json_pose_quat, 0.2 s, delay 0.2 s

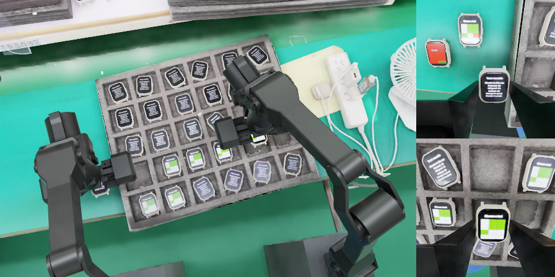R 314 -94 82, -1 0 -100, 11 -99 0, 35. L 267 270 74, 1 0 -100, 11 -99 0, 35. Camera 80 58 1012, 25 -4 -97, -17 -98 0
{"right": {"position": [0.314, -0.094, 0.082], "rotation": [0.000, 0.999, 0.054, -0.005], "gripper": 0.035}, "left": {"position": [0.267, 0.270, 0.074], "rotation": [0.001, -0.999, -0.054, -0.005], "gripper": 0.035}}

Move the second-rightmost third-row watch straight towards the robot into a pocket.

{"right": {"position": [0.310, -0.094, 0.068], "gripper": 0.026}, "left": {"position": [0.266, 0.276, 0.056], "rotation": [0.001, -0.999, -0.055, -0.003], "gripper": 0.029}}
